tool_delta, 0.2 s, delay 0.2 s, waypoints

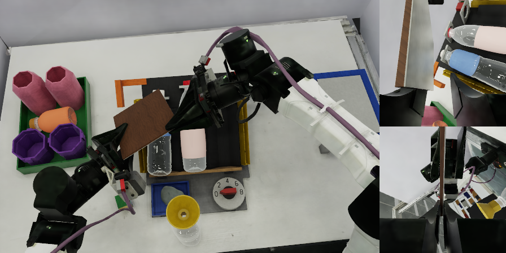R -42 577 283, -90 34 -26, 42 81 -41, 5. L -143 658 296, 70 3 71, 41 80 -44, 38. Camera 888, -2 90 44, 100 2 0

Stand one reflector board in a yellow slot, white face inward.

R499498499500499499495 L508485502504501503500
